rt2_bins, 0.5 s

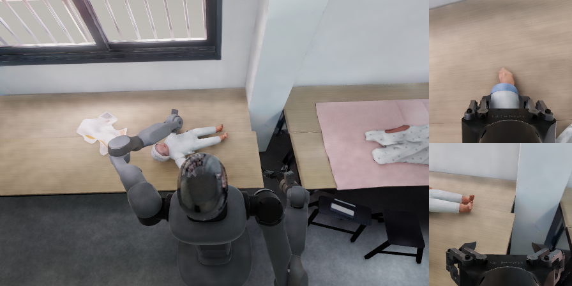R 305 -334 180, 79 23 -57, 27 -96 -1, 102. L 660 260 31, 47 19 -86, -3 -97 -23, 52. Camera -182 -37 1406, 46 1 -89, -2 -100 -2

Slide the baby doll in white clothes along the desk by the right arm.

0 128 128 128 128 128 128 0 130 123 127 128 129 121 145
